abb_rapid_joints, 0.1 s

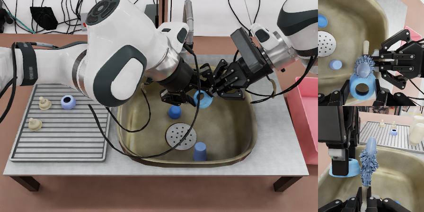R joints 27 4 -1 -124 63 120 -118, 441 -123 286, -18 76 -62, 96 26 4, 12. L joints -39 14 -18 -108 -22 151 -50, 400 -95 323, 11 -57 -81, 18 -79 58, 48. Camera -1 7 873, 56 1 -83, 2 -100 0
T_ROB_R: MoveAbsJ [26.5,3.5,-1.0,-123.9,62.8,119.9,-118.0], vmax, fine, tool0;
T_ROB_R: g_MoveTo 12.4;
T_ROB_L: MoveAbsJ [-38.6,13.7,-18.3,-108.2,-22.5,151.4,-50.0], vmax, fine, tool0;
T_ROB_L: g_MoveTo 47.6;

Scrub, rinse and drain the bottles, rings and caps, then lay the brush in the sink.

T_ROB_R: MoveAbsJ [26.0,4.5,-1.5,-125.0,61.7,119.5,-120.8], vmax, fine, tool0;
T_ROB_R: g_MoveTo 0.0;
T_ROB_L: MoveAbsJ [-38.6,13.6,-18.3,-108.0,-22.2,151.2,-50.3], vmax, fine, tool0;
T_ROB_L: g_MoveTo 7.9;
